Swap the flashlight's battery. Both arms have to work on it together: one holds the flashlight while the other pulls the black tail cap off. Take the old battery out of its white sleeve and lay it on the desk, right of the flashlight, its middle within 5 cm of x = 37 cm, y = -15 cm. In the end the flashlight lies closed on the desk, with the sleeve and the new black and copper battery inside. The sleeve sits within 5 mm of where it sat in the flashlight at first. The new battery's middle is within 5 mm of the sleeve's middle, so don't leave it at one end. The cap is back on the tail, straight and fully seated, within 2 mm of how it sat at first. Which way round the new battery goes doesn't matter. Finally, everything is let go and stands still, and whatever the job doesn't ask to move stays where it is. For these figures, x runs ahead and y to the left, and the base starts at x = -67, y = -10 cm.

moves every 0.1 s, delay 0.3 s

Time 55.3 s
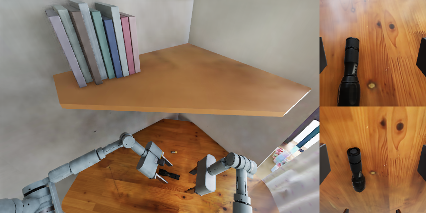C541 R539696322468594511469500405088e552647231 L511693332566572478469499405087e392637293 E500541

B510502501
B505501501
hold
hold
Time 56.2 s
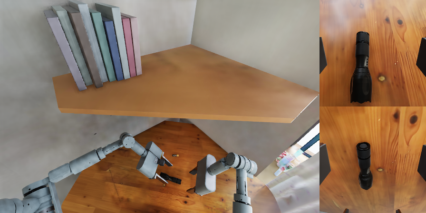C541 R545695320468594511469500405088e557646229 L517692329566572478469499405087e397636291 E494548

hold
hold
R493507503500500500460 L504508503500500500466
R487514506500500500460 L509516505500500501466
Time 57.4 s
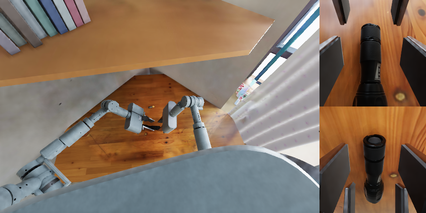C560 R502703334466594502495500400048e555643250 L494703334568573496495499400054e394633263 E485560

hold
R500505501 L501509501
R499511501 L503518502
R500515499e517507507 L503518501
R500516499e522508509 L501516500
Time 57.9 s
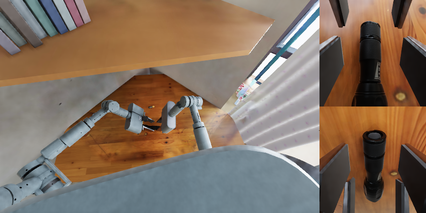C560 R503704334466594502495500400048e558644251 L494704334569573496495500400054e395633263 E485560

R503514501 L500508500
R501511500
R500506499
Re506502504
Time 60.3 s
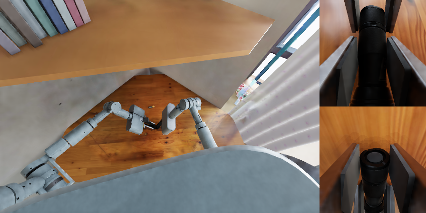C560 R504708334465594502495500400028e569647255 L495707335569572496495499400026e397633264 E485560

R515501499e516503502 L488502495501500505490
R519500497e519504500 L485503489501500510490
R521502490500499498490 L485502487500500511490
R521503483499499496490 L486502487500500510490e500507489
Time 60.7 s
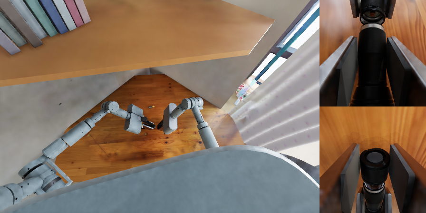C560 R509709334466594502494500400028e573648254 L489708334565576497496500400026e394633262 E485560

R512507489499500497490 L493501493501500505490e507508489
R503509497 L500501498
R501505499500500500516
R501502499500500500516
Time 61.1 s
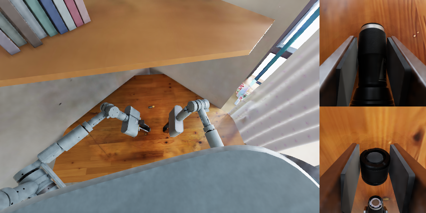C560 R515710329469595501495499400028e577649252 L484709330555583497495500400026e392634260 E485560

R500501499500500500509
hold
hold
hold
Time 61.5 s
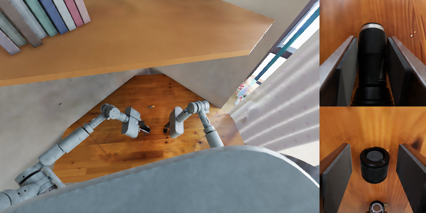C560 R516711329469595501495500400044e578649251 L484709329556583497496500400026e393635259 E485560

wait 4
R500493500 L501499500500500504490
R500485501 L503499500500499509490
R499478501 L504497501500499510490
R499474501 L504496501500500509490e520501503
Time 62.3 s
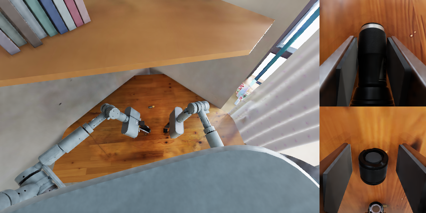C560 R516710329470595501495499400044e578649251 L485709330552585498497500400026e395635260 E485560

R500478501 L503496501501500508490e522502500
R500483501 L504496500501500507490
R500492501 L502497499500500507490
R499498501 L501497500500500507490
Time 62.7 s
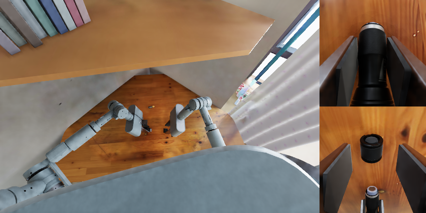C560 R516701329470595501496499400044e577649252 L485708330541591499497500400026e400634262 E485560

L501498501500500504490e512501500
Le508503496
hold
hold
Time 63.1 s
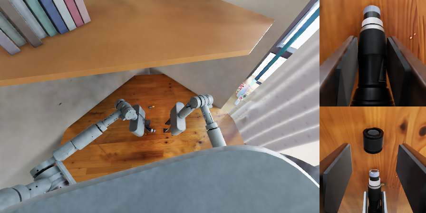C560 R516699329470595501496500400044e577649253 L486706331533595500497501400026e404634263 E485560

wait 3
L499504500500501497490
L499508501500501495490
L498508500499500491490
L497506499499500488490
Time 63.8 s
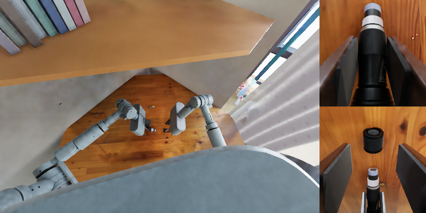C560 R516699329470595501495500400044e577649253 L487706330535594499496501400026e405634262 E485560

L496504500500500487490
L497502500500500485490
R495500500500500497500 L497499499499499484490
R490500500500500493500 L497496499499499484490
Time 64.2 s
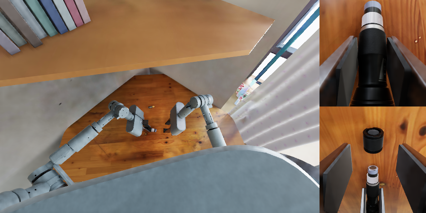C560 R516699329470595501495500400044e576649254 L486709330553585498495501400026e400637258 E485560

R483500501500500488500 L498486499499500487490
R478500501500499485500 L499477499499499489490
R473498501500499489500 L501479500500499491490
R473499502500500493500 L500484500500500494490
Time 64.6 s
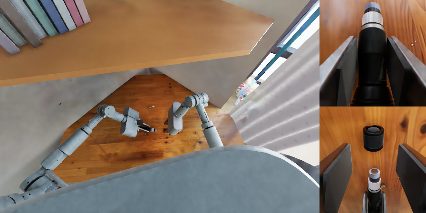C560 R513700329481598501494499400044e571648257 L485707330568573497496499400026e396639254 E485560

R479500501500499496500e490495517 L500492499
R484499500e499498514
R493500501
hold
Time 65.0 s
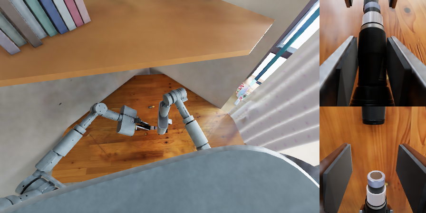C560 R501699329492600499495499400044e562645265 L486699330575566497496500400026e393639252 E485560

hold
hold
R502500500
R503501500
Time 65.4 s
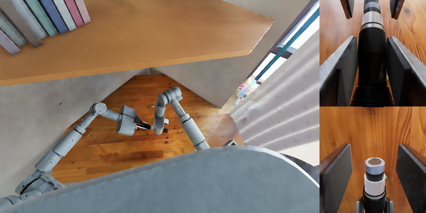C560 R500699330493600500496499400044e561644267 L486699330575566497496500400026e393639252 E485560

R502501500500500500460
R500500500500500500460e505501503
R500500500500500500475e504501503
R501500500500500500484
R501500500500500500484
R500500500500500500484
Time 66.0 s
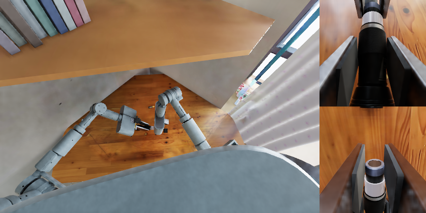C560 R500699330493600500496499400018e562645268 L486699330575566497496500400026e393639252 E485560

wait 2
R501504500500500502490
R502507500500500504490
R510505500
R517502500
R518502500e518505501
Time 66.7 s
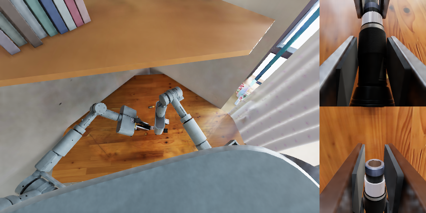C560 R500700330489599500497500400018e565646267 L486699330575566497496500400026e393639252 E485560

R517502500e518504501
R510501501
R503501501
hold
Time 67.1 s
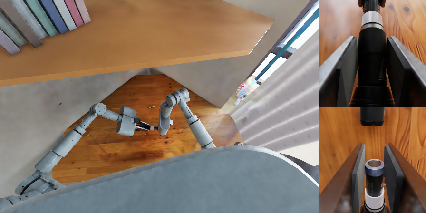C560 R506701329489599500497500400018e569647266 L486700330575566497496500400026e393639252 E485560

hold
R510500500
R518500500
R520502500
R520503500
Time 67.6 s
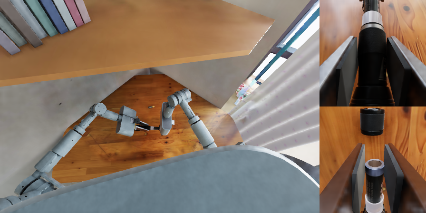C560 R510701329489599500497499400018e573648265 L485700330575566497496500400026e393639252 E485560

R506503500
R490502500
R485500500
R485500500
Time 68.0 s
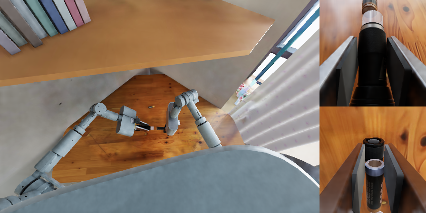C560 R517702330491600500495500400018e576648265 L486700330575566497496499400026e393639252 E485560

R499500503
R512499505
R512502522501500501490
R508504539
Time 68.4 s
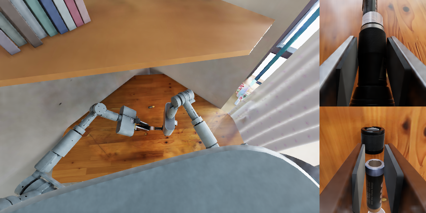C560 R513703330490599500496499400018e574648267 L485700329575566497496499400026e393639252 E485560

R506512533500500501490
R503521523
R502520510e497499501
R501515501e497500495
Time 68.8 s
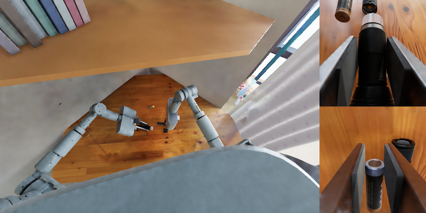C560 R516707343488599501495500400018e575647271 L485700330575566497496499400026e393639252 E485560

R500507499499500501518
R499501499500500501518
R499500500500500500509
hold
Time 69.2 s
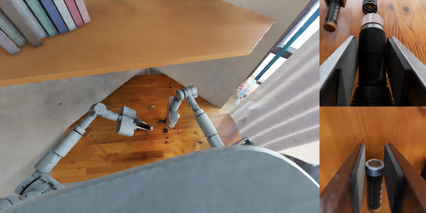C560 R518712344488599500495500400030e575647273 L486700330575566497496499400026e393639252 E485560

hold
hold
hold
hold
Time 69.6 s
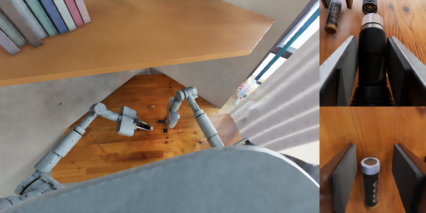C560 R518712344488599500495500400035e575647273 L486700330575566497496499400026e393639252 E485560

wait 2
R500490500
R500481500
R492477513501497499500
R483476525501495498500
R472486541501492496500
R465498551501489494500
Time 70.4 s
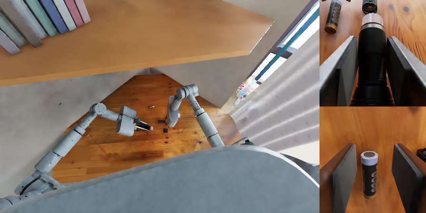C560 R516704348489599500498500400035e571643280 L486700330575566497496499400026e393639252 E485560

R467500549501489494500
R470499543501491495500
R478498531500494497500
R486498520500495498500
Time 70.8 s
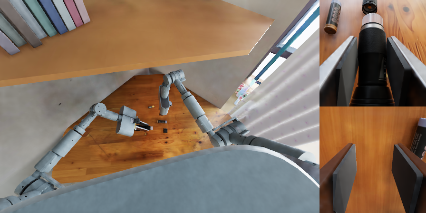C560 R504704365497600499511500401035e561635296 L485700330575566497496499400026e393639251 E485560

R494499509
R498499502
hold
hold
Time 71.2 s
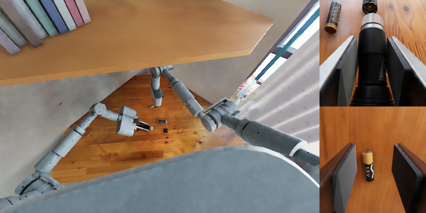C560 R497703375500600500519500402035e553624307 L485700329575566497496499400026e393639251 E485560

hold
R500506502500498500500
R500512504500495500500
R500516503500495500500
R500519502500497500500
R500516500
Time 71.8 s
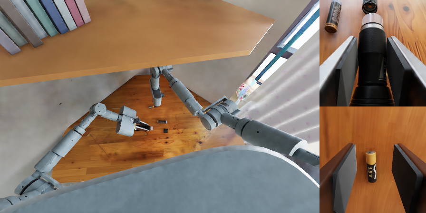C560 R498706375500600499522499403035e553623308 L485700330575566497496499400026e393639252 E485560

R500512500
R500506500
hold
hold
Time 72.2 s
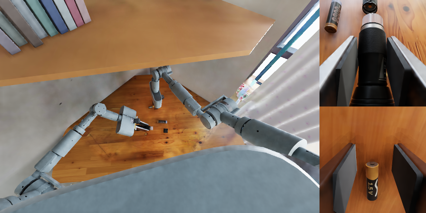C560 R498713376500600500525500403035e552623309 L485700330575566497496499400026e393639252 E485560

hold
R500500500500500500466
R500500500500500500466
R500500500500500500484
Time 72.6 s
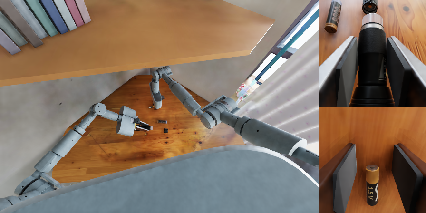C560 R498714376500600500525499403026e552622309 L485700330575566497496499400026e393639252 E485560

R500499500500500500490
R500490500500500500490
R500481500500500500490
R504472493500502500490
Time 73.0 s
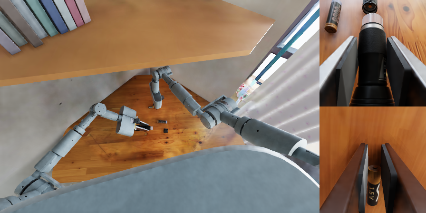C560 R498714376500600500525500403012e552623309 L485700330575566497496499400026e393639252 E485560

R508465484500503500490
R516480467501506500490
R523495452501509499490
R526501445500509499490
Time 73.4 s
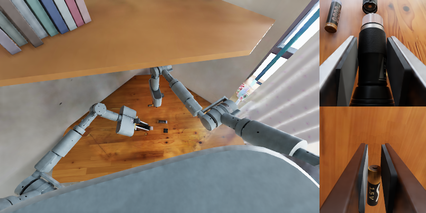C560 R498701372500600499524499403012e555627304 L485700330575566497496499400026e393639251 E485560

R525501446500509499490
R525500446500510499490
R526500446500509499490
R518500455500507499490
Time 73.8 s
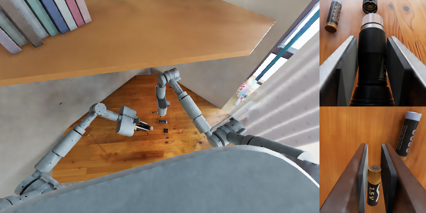C560 R508699350502600500509500400012e563639287 L485700330575566497496499400026e393639252 E485560

R510501464500506500490
R497500481500504500490
R486500495
R486500500
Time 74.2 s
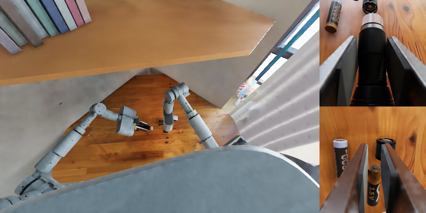C560 R516699330503600499496500400012e569646271 L486700330575566497496499400026e393639252 E485560

R490500500
R495500500
hold
hold
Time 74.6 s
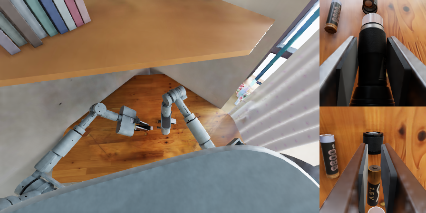C560 R512699329503600499496499400012e567646269 L485700330575566497496499400026e393639252 E485560

hold
R495501498
R491502496
R494501497
R498500499
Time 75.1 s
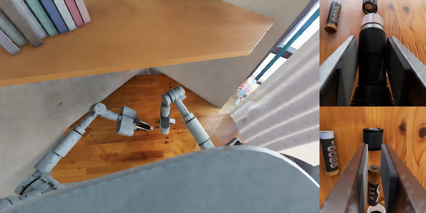C560 R510700329503600499496499400012e566646269 L485700330575566497496499400026e393639252 E485560

hold
hold
hold
hold
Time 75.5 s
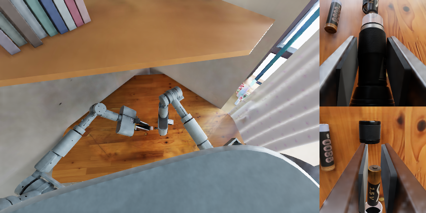C560 R509700328503600499496499400012e564645269 L485700330575566497496499400026e393639252 E485560

R496499500
R491498500
R486499500
R484500500
R484501500e495497510
R485501500e497497512
R489500501
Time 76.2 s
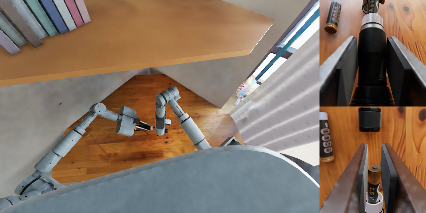C560 R504700329504600499495499400012e562644271 L485700330575566497496499400026e393639252 E485560

R491500501
R495500500
hold
hold
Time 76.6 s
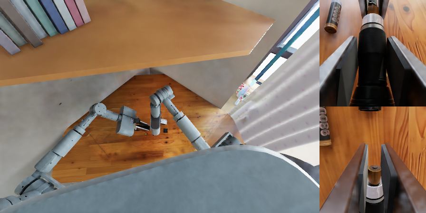C560 R499700329504600499496499400012e560643273 L485700330575566497496499400026e393639252 E485560

hold
R500500500500500500516
R500500500500500500516
R500500500500500500506
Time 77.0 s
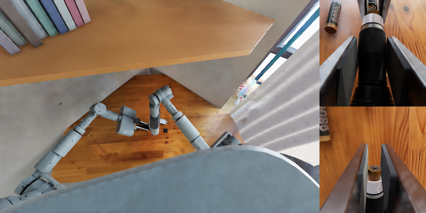C560 R498700329503600499496499400012e559643274 L485700330575566497496499400026e393639252 E485560

Re503500504
R509499500
R518499500
R517501503500500511500
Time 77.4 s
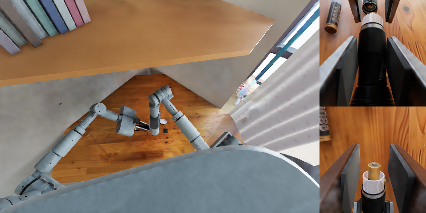C560 R498700329503600500496500400028e562644273 L485700330575566497496499400026e393639251 E485560

R512502506500500522500
R513503505500501524500
R512503505500500525500
R512503505500500526500
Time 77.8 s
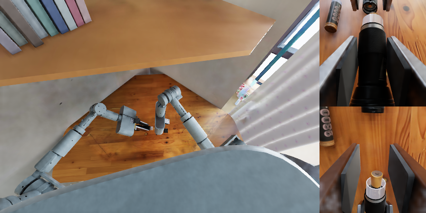C560 R503699331481598501496500400028e573647267 L485700329575566497496499400026e393639252 E485560

R512502505500501526500
R505502503499501520500
R498503502499500513500
R490501501499500507500
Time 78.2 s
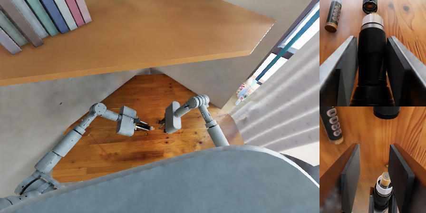C560 R506699333447585503497501400028e585650257 L485700330575566497496499400026e393639252 E485560

R487501500
R488500500
R490499499
R494499499
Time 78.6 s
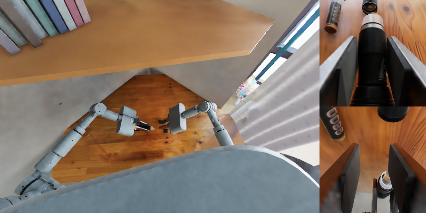C560 R504701334438578502496500400028e589650253 L485700330575566497496499400026e393639252 E485560

R498499500
hold
hold
hold
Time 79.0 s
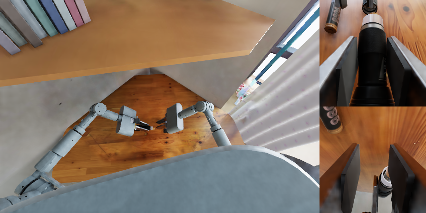C560 R502701334438578502496500400028e587650253 L485700330575566497496499400026e393639252 E485560

R496500498
R494502497
R496501498
hold
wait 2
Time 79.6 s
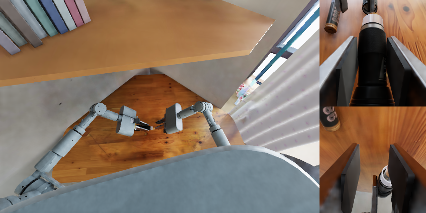C560 R500701334438578502496500400028e586650253 L485700330575566497496499400026e393639252 E485560

R495500500
R490501499
R488500500
R487500500
R489500500
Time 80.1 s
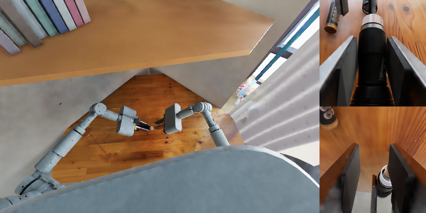C560 R498701334438578502496499400028e585650254 L485700330575566497496499400026e393639252 E485560

R491500500
R495500500
hold
hold
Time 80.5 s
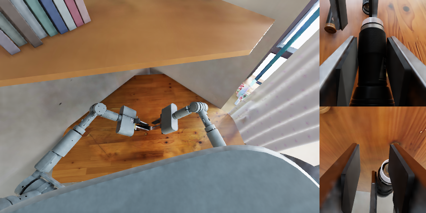C560 R493701334438578502496499400028e582650254 L485700330575566497496499400026e393639252 E485560

hold
R510499500
R520500500
R528503510500500489500
R532504519500499478500
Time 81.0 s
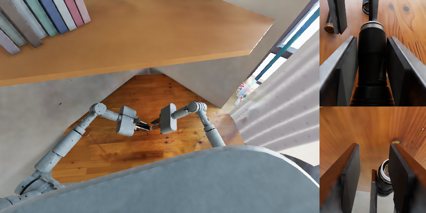C560 R493701334437578502496499400028e582650256 L485700329575566497496499400026e393639252 E485560

R528501527502499476500
R525501528502499475500
R517501520501499481510
R510499514501500488510
